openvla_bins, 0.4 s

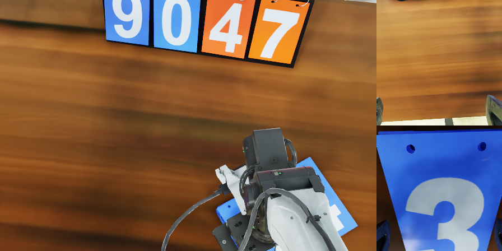R 114 176 824, 0 40 92, 88 -44 19, 98. L -309 -17 587, 6 -12 99, 99 15 -4, 98. Camera 861, 1 -38 -93

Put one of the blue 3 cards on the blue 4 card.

127 128 128 128 128 128 255 128 128 128 128 128 128 255
